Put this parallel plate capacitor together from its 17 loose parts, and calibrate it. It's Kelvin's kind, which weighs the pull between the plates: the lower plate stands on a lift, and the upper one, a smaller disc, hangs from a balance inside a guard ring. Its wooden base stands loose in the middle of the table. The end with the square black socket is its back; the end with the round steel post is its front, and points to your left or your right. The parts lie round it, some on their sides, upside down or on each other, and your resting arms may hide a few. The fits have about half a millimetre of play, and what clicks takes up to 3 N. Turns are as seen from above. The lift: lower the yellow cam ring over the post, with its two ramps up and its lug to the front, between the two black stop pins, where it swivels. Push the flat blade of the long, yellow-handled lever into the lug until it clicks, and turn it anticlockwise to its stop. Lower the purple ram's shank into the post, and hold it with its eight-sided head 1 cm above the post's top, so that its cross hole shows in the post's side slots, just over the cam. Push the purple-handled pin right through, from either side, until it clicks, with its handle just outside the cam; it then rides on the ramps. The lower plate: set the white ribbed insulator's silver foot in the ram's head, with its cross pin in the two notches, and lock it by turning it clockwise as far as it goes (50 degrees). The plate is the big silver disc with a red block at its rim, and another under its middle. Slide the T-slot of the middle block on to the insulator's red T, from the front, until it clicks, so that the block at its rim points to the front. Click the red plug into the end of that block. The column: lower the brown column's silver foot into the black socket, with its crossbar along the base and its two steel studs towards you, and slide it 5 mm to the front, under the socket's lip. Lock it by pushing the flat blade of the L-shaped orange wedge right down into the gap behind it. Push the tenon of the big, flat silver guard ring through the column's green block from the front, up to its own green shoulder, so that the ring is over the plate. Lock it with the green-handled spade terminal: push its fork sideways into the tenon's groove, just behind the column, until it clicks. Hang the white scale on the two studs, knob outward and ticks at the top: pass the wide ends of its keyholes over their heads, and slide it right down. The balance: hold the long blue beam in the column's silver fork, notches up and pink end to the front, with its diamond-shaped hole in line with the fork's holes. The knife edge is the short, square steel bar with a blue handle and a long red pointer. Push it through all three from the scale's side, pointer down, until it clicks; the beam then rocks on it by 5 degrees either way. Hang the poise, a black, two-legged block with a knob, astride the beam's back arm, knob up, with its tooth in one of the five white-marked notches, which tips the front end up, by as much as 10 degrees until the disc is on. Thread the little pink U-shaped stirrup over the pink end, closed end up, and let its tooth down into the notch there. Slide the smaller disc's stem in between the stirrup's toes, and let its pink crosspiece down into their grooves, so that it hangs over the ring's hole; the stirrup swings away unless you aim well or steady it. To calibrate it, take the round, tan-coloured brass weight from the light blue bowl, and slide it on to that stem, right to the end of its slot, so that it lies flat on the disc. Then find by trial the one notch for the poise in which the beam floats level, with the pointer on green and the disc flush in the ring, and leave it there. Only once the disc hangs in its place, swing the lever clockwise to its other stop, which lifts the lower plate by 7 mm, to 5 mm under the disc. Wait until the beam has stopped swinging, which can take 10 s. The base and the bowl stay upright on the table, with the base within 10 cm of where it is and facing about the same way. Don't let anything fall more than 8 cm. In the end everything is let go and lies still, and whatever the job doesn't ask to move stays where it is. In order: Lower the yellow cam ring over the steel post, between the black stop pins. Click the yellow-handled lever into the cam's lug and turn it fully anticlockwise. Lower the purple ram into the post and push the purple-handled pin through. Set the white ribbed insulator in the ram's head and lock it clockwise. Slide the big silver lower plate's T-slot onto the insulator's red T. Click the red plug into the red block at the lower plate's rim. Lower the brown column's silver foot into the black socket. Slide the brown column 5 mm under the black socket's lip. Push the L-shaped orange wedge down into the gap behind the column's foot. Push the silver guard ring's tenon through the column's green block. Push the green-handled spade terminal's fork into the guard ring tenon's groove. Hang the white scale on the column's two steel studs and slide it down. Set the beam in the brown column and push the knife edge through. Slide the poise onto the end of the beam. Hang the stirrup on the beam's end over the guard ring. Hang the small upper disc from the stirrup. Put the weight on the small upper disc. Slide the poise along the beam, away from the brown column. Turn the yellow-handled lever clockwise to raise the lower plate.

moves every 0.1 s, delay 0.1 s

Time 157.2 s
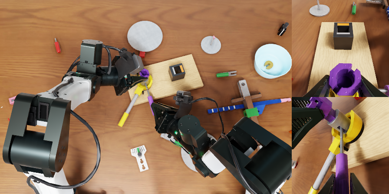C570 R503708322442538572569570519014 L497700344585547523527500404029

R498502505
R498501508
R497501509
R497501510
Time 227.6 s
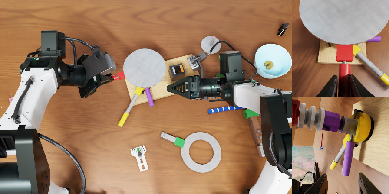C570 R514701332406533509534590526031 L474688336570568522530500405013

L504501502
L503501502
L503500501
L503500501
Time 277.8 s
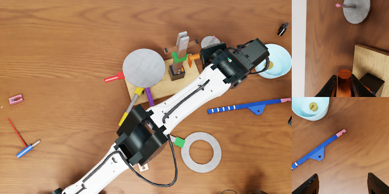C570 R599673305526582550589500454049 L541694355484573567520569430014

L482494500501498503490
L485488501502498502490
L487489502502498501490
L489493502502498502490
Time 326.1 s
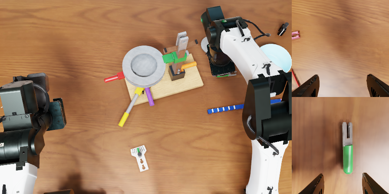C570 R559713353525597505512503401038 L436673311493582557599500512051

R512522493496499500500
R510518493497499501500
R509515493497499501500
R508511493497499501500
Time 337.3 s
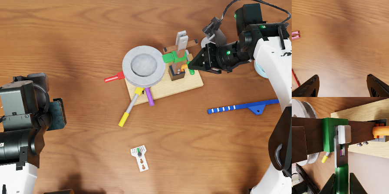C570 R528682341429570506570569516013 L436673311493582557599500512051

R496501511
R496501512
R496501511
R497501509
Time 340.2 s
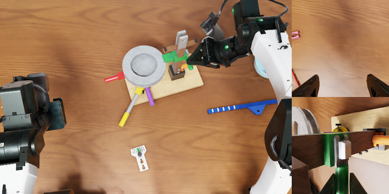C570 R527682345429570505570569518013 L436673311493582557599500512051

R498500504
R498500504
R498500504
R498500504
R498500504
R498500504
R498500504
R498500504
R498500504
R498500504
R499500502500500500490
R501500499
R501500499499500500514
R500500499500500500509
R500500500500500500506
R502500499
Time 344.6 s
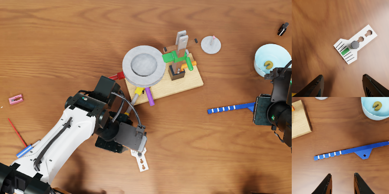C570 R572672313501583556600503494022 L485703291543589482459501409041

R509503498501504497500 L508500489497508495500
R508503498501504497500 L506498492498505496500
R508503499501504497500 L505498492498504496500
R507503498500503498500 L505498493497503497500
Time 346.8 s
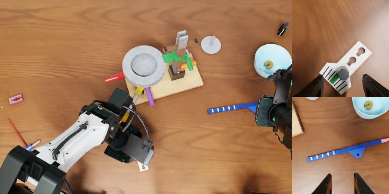C570 R574673312505582557600500491022 L492712285545586476451501413041

L504511498498497501500
L503509499
L501506500
L501503500
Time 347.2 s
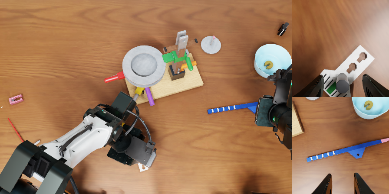C570 R574673312505582557600500491022 L493715284545586475452500412041

L501502501
L501502502
L501501502
L501501502
L501501501
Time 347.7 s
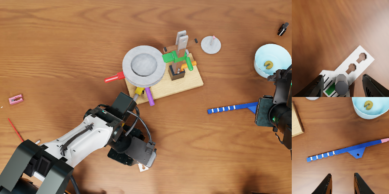C570 R574673312505582557600500491022 L493715284545586475453499412041

hold
hold
hold
hold
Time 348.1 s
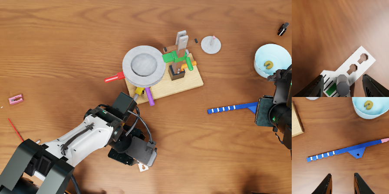C570 R574673312505582557600500491022 L493715284545586475454499411041

L500500501501501500460
L500500501501501500460
L500500501501501500485
L500500500500501501490
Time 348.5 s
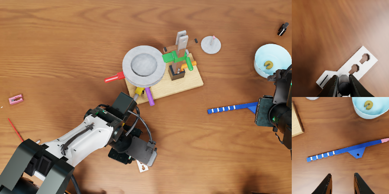C570 R574673312505582557600500491022 L493715284545586475453499411012

L500500500500501501490
L500500501500501501490
hold
hold
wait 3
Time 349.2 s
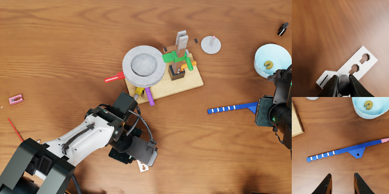C570 R574673312505582557600500491022 L493715284545586475453499412012

hold
hold
R496499511504496501500 L499498501
R491498523508491501500 L500496501
R482505537512483502500 L500492501
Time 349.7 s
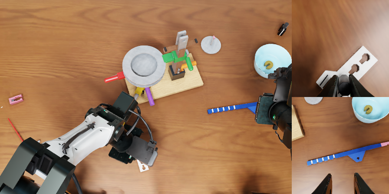C570 R574671317505578562600501492022 L493715284544586475453498412012

R475513545513475502500 L500487501
R467524546514467501504 L504480508506502499490
R461531544515461500500 L509474515512504498490
R458535535518457497505 L520468533526509498490
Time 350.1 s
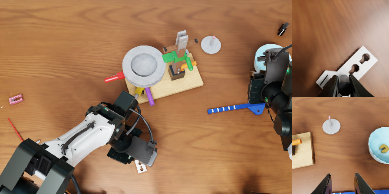C570 R567675337486562577598500518025 L493712285541588475451498413012

R457535528520454496500 L528467545537514499490
R457537517522453494500 L537463557549516502490
R458539511523452494500 L542458564557516504490
R465544500519456495500 L540455564559510507490
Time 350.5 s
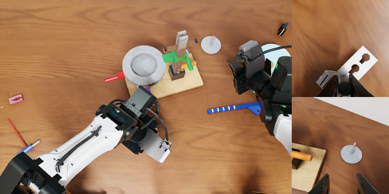C570 R555687350451540577579483559027 L509702302541590515435540436012

R471546493515461497500 L535454562559504508490
R482538491510472499500 L526460555552498509490
R489530493505482501500 L517467549545493510490
R495512496504489501500 L509481540535489511490
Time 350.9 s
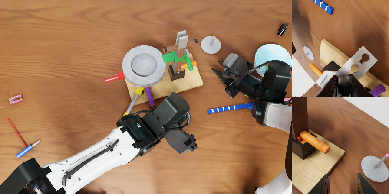C570 R550700349434535566563477574027 L522691316542574554431564465012

R497502498503493501500 L504487533529488509490
R499495500504495500500 L502488527523488506490
R500495501503497500500 L500488523519489504490
R501496502503497500500 L500490521516489503490
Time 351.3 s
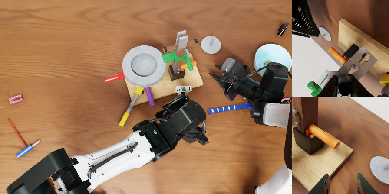C570 R549702348431534564560477577027 L525691324530559575429566477012

R501496502503498500500 L501489521515489501490
R501497502 L501490520515488500490
L500491519515488500490
L498494518514488500490
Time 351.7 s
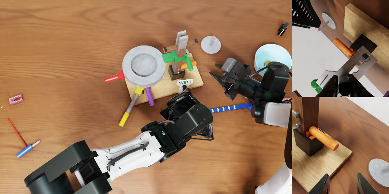C570 R549701349430533563558475577027 L527691329524549584430569479012

L497497517513488500490
L495499517510489500490
L494500517508490501490
L495497517506493500490
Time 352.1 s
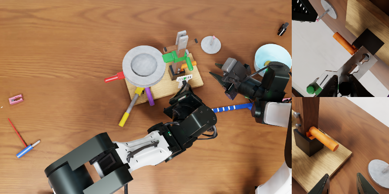C570 R549701349430533563558475577027 L527694333515541590430569480012

L495495518505495499490
L495493517504496498490
L493492517503496498490
L493492516502496498490
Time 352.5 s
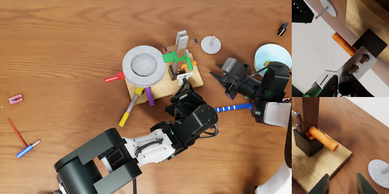C570 R549701349430533563558475577027 L527695336513539591430569481012

L494491513502497497490
L495492511502497497490
L496493509502498497490
L497493508502498497490
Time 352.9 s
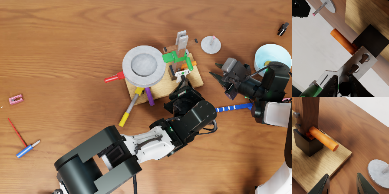C570 R549701349430533563558475577027 L526694337512539591430569480012

L497493507502498497490
L496494507501498497490
L496494507501498497490
L497495506501498498490
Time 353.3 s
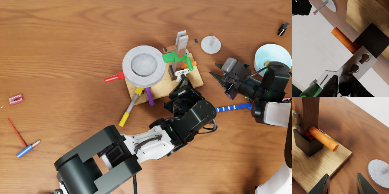C570 R549701349430533563558475577027 L525694339512538592431570480012

L500495503
L501496502
L500497501
hold
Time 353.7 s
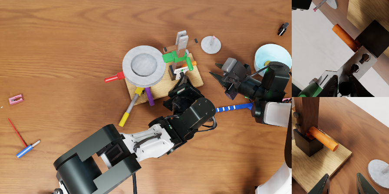C570 R549701349430533563558475577027 L526693339512537592432570480012

hold
L500498502
L499498503501498499490
L499498504
L498500504
L498502503
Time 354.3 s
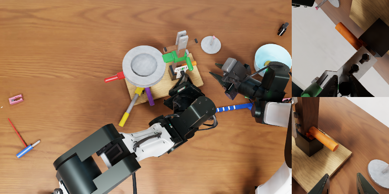C570 R549701349430532563558475577027 L526692340512537592433571480012

L498503501
L499504500
L499504500
L499504500
L499503500
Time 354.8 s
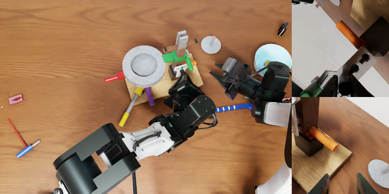C570 R549701349430532563558475577027 L526692341511537592433571480012

hold
hold
hold
hold
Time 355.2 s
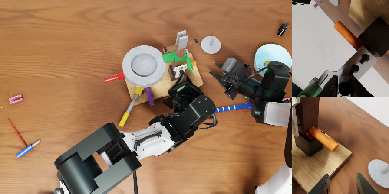C570 R549701349430532563558475577027 L525692341510537593433571480012

L500500500
L500501501
hold
L499500502
L499500502
L499499502
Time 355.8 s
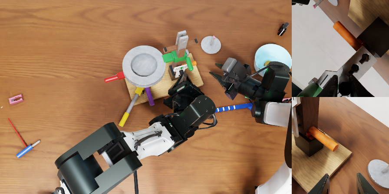C570 R549701349430533563558475577027 L525693341510537593433571479012

hold
L500500502
L500499502
L500500502
hold
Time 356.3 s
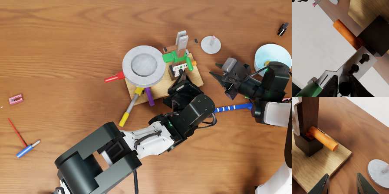C570 R549701349430533563558475577027 L525692341510536593433571479012

L501500501
L501500501
L501501502
L501501502
L500501502
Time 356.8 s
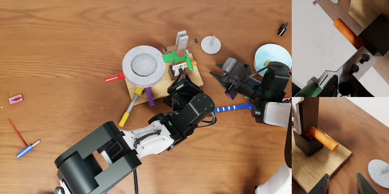C570 R549701349430533563558475577027 L525692342510536593433572479012

L500501502
L500500503
L500500502
hold
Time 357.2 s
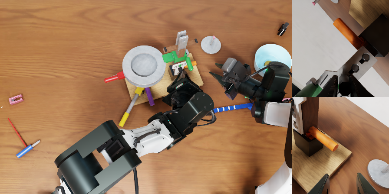C570 R549701349430533563558475577027 L525692343510536593434572479012

hold
hold
L500501502500500501490
L499502504
L499502503
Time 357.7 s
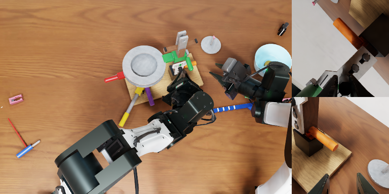C570 R549701349430533563558475577027 L524693344510536593433571479012

hold
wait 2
L501502499
L502504498
L502506498
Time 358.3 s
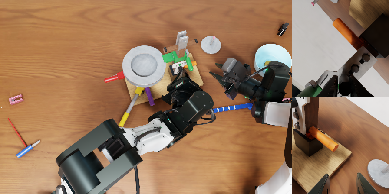C570 R549701349430533563558475577027 L525693344510536593433571479012

L501508498500499501490
L501508498
L501507498
L501507498
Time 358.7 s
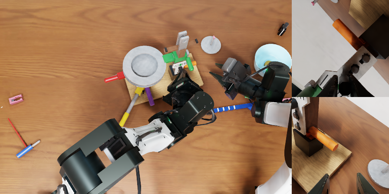C570 R549701349430533563558475577027 L525693344509536593433571479012

L501507498
L501507498
L501507498
L500507498
L500507498
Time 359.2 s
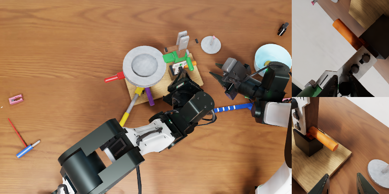C570 R549701349430533563558475577027 L525693344509535593433571479013

L500507498
L500507498
L501507498
L501507498
L500506498
L501507498499501501514
L500507498
L500506498
L500499498500500500491
L499496499500500499491
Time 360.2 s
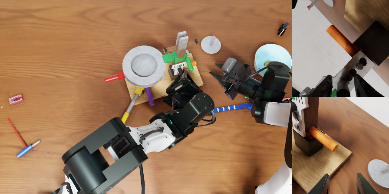C570 R549701349430533563558475577027 L525696343509537593432570479020

L499496499500500499495
L499496498
L499496499
L499496499
L499496499
L499496499
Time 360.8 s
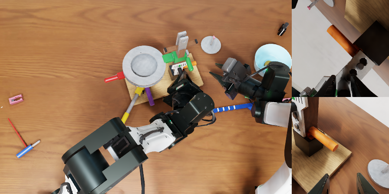C570 R549701349430533563558475577027 L525696343509537592432570479016

L499497499
L500497499
L499498499
hold
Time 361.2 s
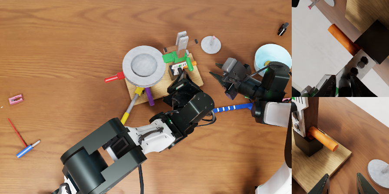C570 R549701349430533563558475577027 L525695343509537593432571479016

hold
hold
hold
L500500500500500500527
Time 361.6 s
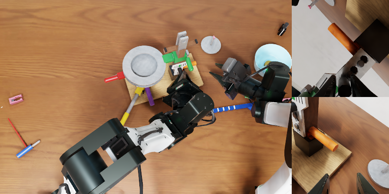C570 R549701349430533563558475577027 L525695343509537593432571479022

L500500500500500500527
L501500500500500500513
hold
hold
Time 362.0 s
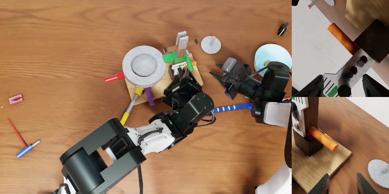C570 R549701349430533563558475577027 L525695343509537592432571479042

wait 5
L499499498
L499498496
L499496491
L498494486
L501490479499502497500
L505486474498505495500
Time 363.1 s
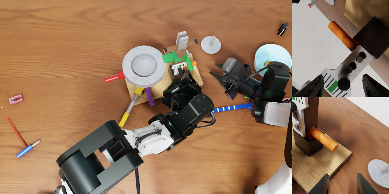C570 R549701349430533563558475577027 L524693339510538592433571478042

L506482469492511491500
L508481465486518488500
L500485456476523485500
L494490447469526482500
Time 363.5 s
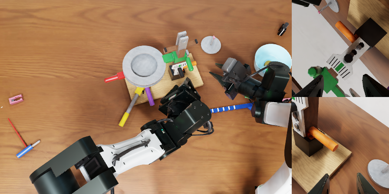C570 R549701349430533563558475577027 L523686329524548585435572477042

L477502445463521481500
L463511447459515481500
L450521456459505482500
L444525463460497483500
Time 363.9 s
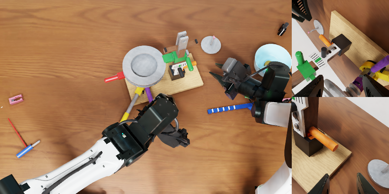C570 R549701349430533563558475577027 L506687314540571557442568456042

L438526475465487485500
L435525484468480486500
L433522492474474489500
L431521497477471491500
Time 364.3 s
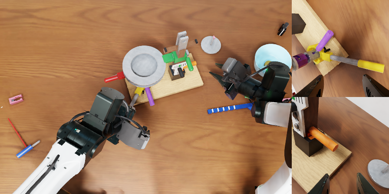C570 R549701349430533563558475577027 L475695310534585540470550419042

L429519498481469494500
L426519498482468497500
L425518494482469500500
L424516493483469501500
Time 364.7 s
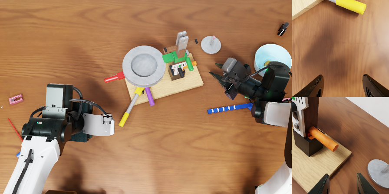C570 R549701349430533563558475577027 L448701307520593531508530405042

L424509492485471504500
L421508487485472506500
L422508477482474507500
L423508469480476507500
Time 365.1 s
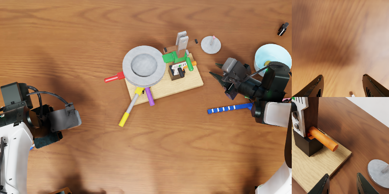C570 R549701349430533564558475577027 L425703302508598520539515409042

L434506466481481505500
L443506465482484503500
L461504473487490501500
L473504482491494500500
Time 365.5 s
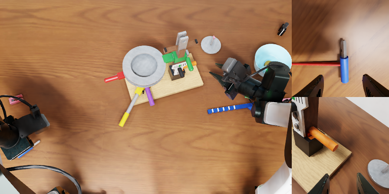C570 R549701349430533564558475577027 L406705290502600501561500421042

L485502492495499500500
L491502498497501499500
L495502500498502499500
L496503501498502499500
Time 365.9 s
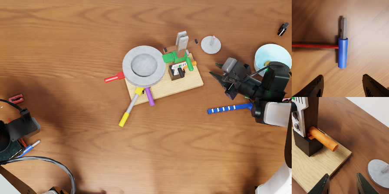C570 R549701349430533564558475577027 L404705288502600498563498423042

L496503501498502499500
L496503501498502499500
L497502500
hold
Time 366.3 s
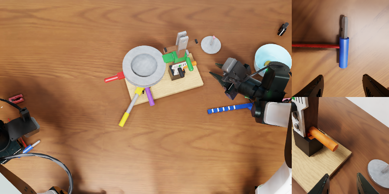C570 R549701349430533564558475577027 L403705288502600497563496422042

hold
hold
hold
hold
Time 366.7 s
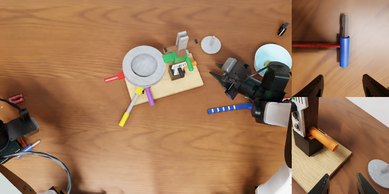C570 R549701349430533564558475577027 L403705288502600496562496421042

L500504500500500499486
L500509500500500499486
L501514500500500499493
L502517499
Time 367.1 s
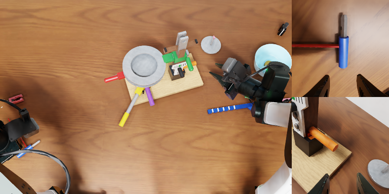C570 R549701349430533564558475577027 L402707289502600497562496421029

L505520496
L508522494499500497500
L508522494499500497500
L508521494499500497500
